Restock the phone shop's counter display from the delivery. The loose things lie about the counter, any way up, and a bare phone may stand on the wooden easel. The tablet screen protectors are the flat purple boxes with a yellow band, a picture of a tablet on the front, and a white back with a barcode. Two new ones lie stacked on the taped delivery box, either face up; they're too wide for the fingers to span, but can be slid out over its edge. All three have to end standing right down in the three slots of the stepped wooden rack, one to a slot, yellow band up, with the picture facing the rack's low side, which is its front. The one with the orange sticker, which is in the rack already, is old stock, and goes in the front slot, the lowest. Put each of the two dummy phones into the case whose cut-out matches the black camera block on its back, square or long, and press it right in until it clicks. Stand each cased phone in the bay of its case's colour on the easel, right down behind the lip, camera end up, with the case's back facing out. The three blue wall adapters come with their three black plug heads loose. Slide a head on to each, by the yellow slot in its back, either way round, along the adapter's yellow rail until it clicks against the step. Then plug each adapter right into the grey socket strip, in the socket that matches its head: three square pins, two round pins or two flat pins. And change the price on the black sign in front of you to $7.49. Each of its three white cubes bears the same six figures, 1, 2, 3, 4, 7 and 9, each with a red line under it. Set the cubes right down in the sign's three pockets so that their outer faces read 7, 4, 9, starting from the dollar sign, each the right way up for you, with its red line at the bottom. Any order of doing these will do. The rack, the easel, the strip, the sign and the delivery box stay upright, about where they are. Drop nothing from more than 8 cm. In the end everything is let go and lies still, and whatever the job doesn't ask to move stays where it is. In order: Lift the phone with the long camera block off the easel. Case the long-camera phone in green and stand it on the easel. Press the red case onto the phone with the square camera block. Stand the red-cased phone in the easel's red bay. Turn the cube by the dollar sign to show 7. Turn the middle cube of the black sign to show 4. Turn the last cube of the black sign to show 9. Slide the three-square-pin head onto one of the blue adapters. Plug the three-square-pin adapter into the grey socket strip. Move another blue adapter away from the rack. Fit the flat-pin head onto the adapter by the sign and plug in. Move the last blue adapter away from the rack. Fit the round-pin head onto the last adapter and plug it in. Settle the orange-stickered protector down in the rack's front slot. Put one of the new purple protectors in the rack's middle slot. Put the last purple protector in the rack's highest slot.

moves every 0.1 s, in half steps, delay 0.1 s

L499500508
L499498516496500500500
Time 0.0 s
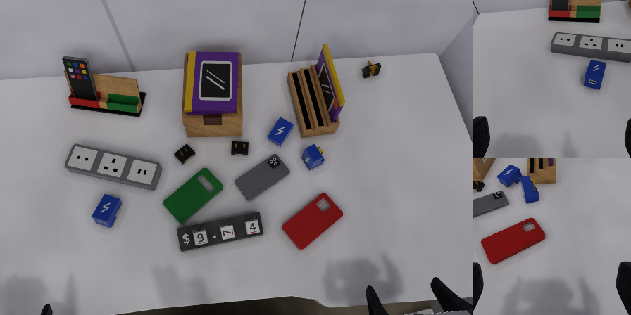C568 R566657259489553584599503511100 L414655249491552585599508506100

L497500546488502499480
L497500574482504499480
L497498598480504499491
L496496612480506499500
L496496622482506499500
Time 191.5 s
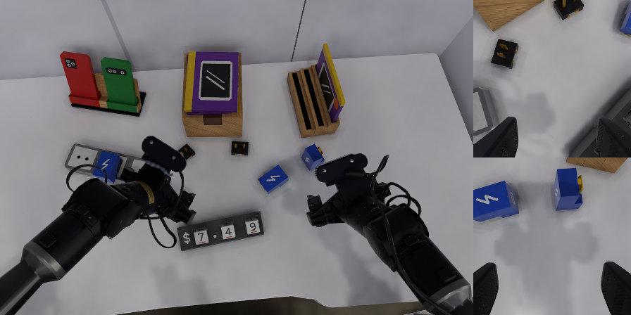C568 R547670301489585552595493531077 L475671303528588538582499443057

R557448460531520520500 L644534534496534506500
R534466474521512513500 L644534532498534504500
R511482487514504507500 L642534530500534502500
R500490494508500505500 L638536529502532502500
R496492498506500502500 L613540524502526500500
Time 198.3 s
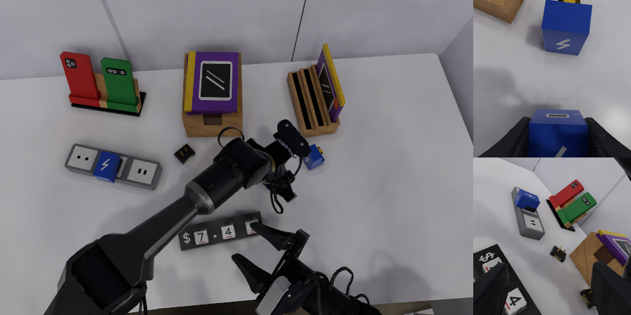C568 R501665278425522562545449573062 L524688318537589527557501418036

R398570559452508499500
R410562588452518505500
R423560607451524507500
R440558622453528509500
R453556629457532511500
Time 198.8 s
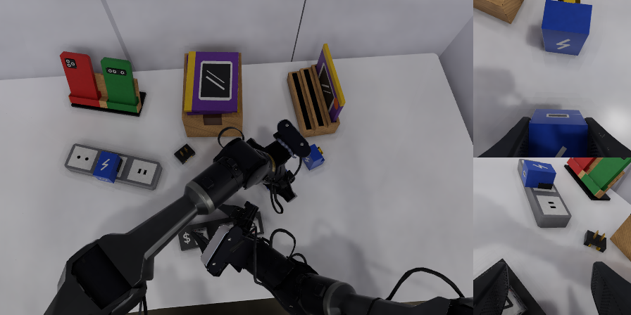C568 R483679294430541559553474581062 L524688318537589527557501418036

R471554634461532511500
R483552635463534512500
R486548619471528510500
R485546599478520507500
R486536563486510503500
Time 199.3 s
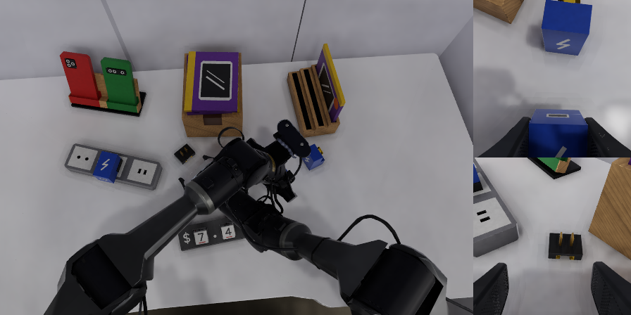C568 R477688321441549564572498569062 L524688318537589527557501418036

R488528535490504499500
R493518514
R498512506
R500510504
R500508504
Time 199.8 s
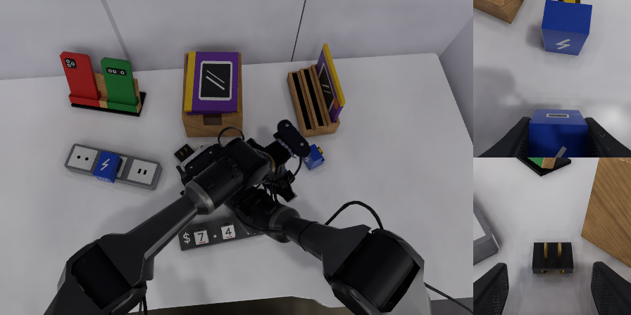C568 R475692326442552563574501567062 L524688318537589527557501418036

R500508504
R500508504
R500508502
R500504502
hold
hold
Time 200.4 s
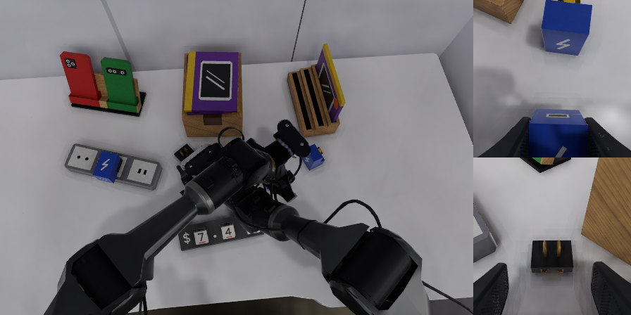C568 R475693327443553563574501567062 L524688318537589527557501418036

hold
hold
R491508511
R483516521
R483514519
R485514517
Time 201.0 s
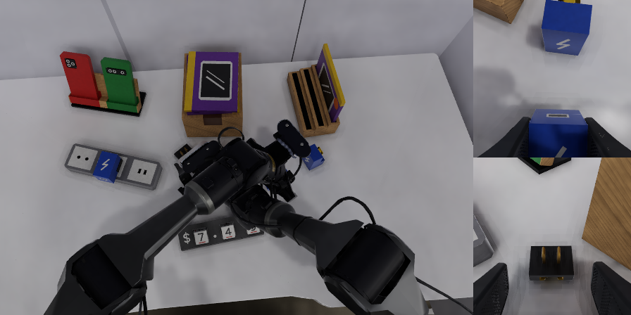C568 R473694329443553563574501567062 L524688318537589527557501418036

R491508509
R496504506
hold
hold
hold
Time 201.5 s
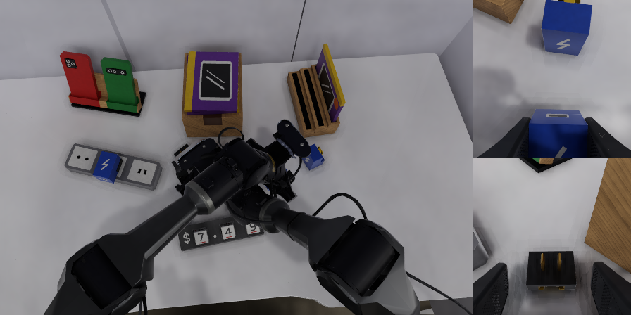C568 R472696331443553563574502567062 L524688318537589527557501418036

L498492504500496500490
L494482506500492496490
L483444509499482486490
L475408512497472478490
L461384515494460468490
L453374517489454461490
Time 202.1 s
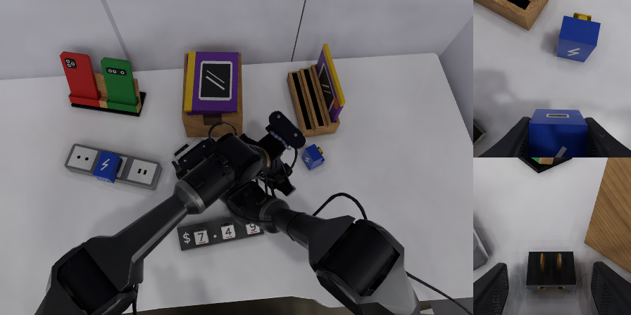C568 R472696331443553563574502567062 L521679319539587531566497425036

L441382512481450457490
L433390510477448454490
L423404505471446454490
L420412505465444452490
L414426500459442447490
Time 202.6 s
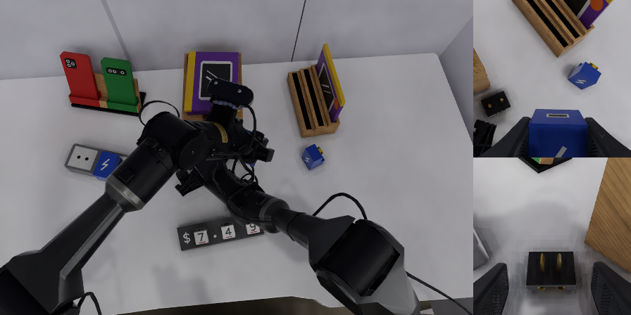C568 R472696331443553563574502567062 L507654322550578537584468456036

L410438496456440445490
L411456488449440446490
L413466484445442446490
R493506510502500500500 L417482480442442446490
R487512519 L419496477437444448490
